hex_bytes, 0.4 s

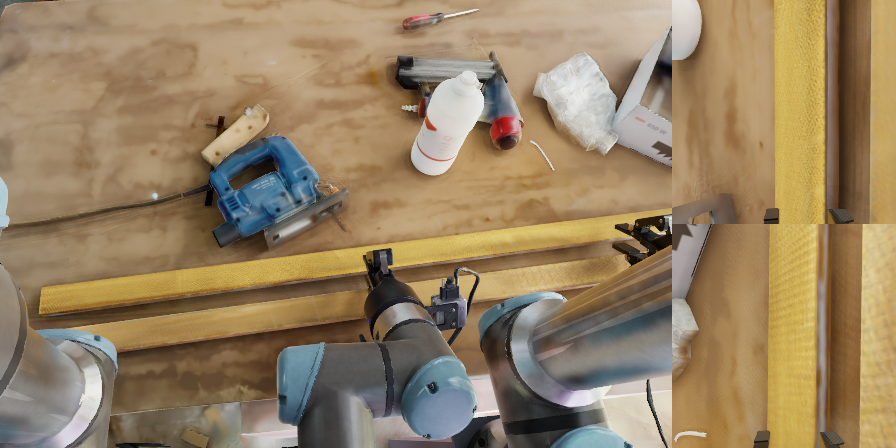R 523 705 305, -11 73 68, 11 69 -72, 30. L 96 707 242, -11 72 68, 11 69 -72, 30. Camera 755, 5 91 41, 100 -6 0

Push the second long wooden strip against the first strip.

820A7361632180B7EBA906B1A825FF3228187EAA90
